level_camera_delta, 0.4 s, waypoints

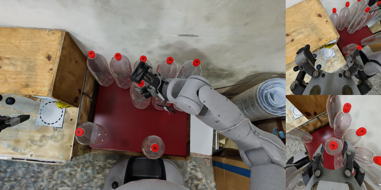R -7 637 230, -65 65 39, 52 0 86, 61. L -398 508 113, 42 64 64, 84 -1 -54, 121. Camera 974, 0 96 27, 100 0 0

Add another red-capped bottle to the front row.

R508465456501487501501 L500500500
